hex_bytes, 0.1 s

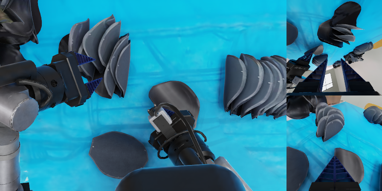R 39 1058 168, -41 59 69, 77 -18 61, 2. L -116 941 242, 47 78 40, -34 -26 90, 46. Camera 1132, 0 98 19, 100 0 0

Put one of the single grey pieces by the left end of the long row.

7FB88581879B7F2849FFF7FB7ED80A8117F266A8FE
